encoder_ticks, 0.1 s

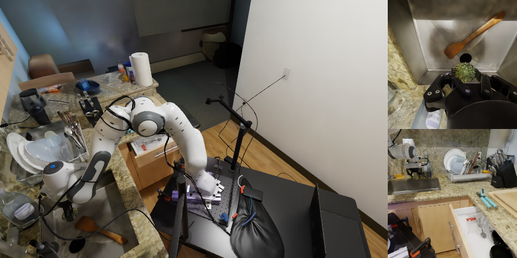R joints 28 25 14 -114 -6 151 -10, 487 453 208, 13 18 -97, -82 57 0, 64. Camera -231 586 1134, 28 -69 -67, -93 -37 0
2369,2333,2213,750,1975,3765,1929,64

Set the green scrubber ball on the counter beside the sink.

2312,2289,2223,702,2004,3768,1863,24
